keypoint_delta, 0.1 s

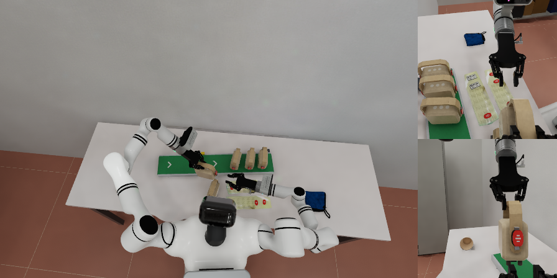R 78 1151 418, -92 20 33, 34 1 94, 26. L -52 1079 464, 61 76 -21, -32 0 -95, 22. Camera 1398, -2 87 49, 100 2 0

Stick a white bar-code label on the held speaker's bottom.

R502500501498501497501501505 L500500500507500521492500480
